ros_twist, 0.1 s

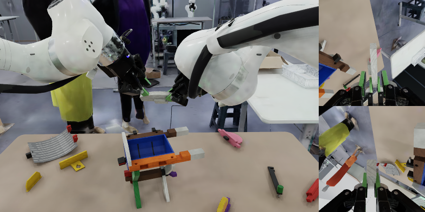R 608 -39 266, 55 53 -64, -81 17 -56, 15. L 603 40 293, 45 -45 -77, 81 -16 56, 31. Camera -90 -28 567, 90 3 -44, 3 -100 -2

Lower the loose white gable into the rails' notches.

right_twist: {linear: {x: 0.000, y: 0.000, z: 0.000}, angular: {x: 0.00, y: 0.00, z: 0.00}}
right_gripper: {position: 0.000}
left_twist: {linear: {x: 0.038, y: -0.028, z: -0.047}, angular: {x: 0.00, y: 0.00, z: 0.00}}
left_gripper: {position: 0.031}
